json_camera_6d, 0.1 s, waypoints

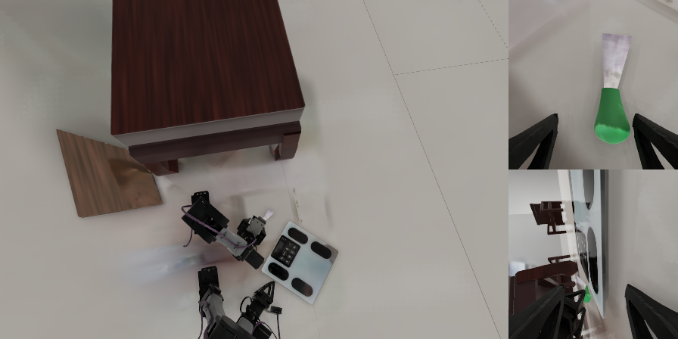R 71 498 1049, 58 -64 50, -19 49 85, 57. L 8 257 1130, 35 -35 87, 83 55 -11, 71. Camera 1185, 0 -30 -95
{"right": {"position": [0.071, 0.498, 1.049], "rotation": [0.796, 0.583, -0.164, -0.188, 0.495, 0.848], "gripper": 0.057}, "left": {"position": [0.008, 0.257, 1.130], "rotation": [0.439, -0.757, -0.485, 0.826, 0.552, -0.114], "gripper": 0.071}}

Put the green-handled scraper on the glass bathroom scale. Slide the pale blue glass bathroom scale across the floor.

{"right": {"position": [0.079, 0.490, 1.063], "rotation": [0.799, 0.579, -0.161, -0.229, 0.542, 0.809], "gripper": 0.057}, "left": {"position": [0.028, 0.262, 1.137], "rotation": [0.433, -0.751, -0.498, 0.803, 0.573, -0.167], "gripper": 0.069}}
